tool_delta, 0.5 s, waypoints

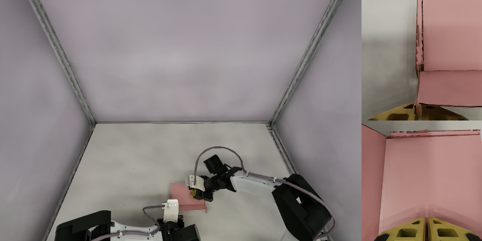R 60 807 338, -65 76 -1, -2 0 100, 0. L -34 819 257, -1 66 75, 100 0 2, 0. Camera 861, 0 71 70, 100 -1 0

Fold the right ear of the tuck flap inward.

R496500501500497501500 L499503500499499500518
